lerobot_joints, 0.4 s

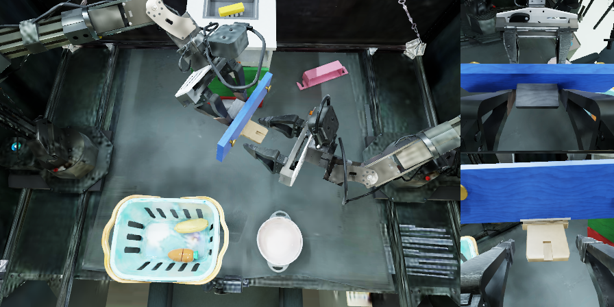R joints 24 -12 42 -105 52 134, -15 -38 263, 43 89 -15, 87 -45 -19, 63. L joints 18 -1 0 -44 63 51, 16 3 304, -46 -62 -64, -87 45 19, 50. Camera -244 3 777, 34 2 -94, 3 -100 -1
{"right_j1.pos": 24.1, "right_j2.pos": -11.9, "right_j3.pos": 42.1, "right_j4.pos": -104.8, "right_j5.pos": 52.3, "right_j6.pos": 134.1, "right_grip.pos": 99, "left_j1.pos": 18.4, "left_j2.pos": -1.0, "left_j3.pos": -0.1, "left_j4.pos": -44.5, "left_j5.pos": 63.0, "left_j6.pos": 50.6, "left_grip.pos": 78}

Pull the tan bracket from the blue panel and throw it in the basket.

{"right_j1.pos": 24.1, "right_j2.pos": -11.9, "right_j3.pos": 42.1, "right_j4.pos": -104.8, "right_j5.pos": 52.3, "right_j6.pos": 134.1, "right_grip.pos": 36, "left_j1.pos": 18.8, "left_j2.pos": 0.0, "left_j3.pos": -0.9, "left_j4.pos": -45.7, "left_j5.pos": 63.0, "left_j6.pos": 50.1, "left_grip.pos": 12}
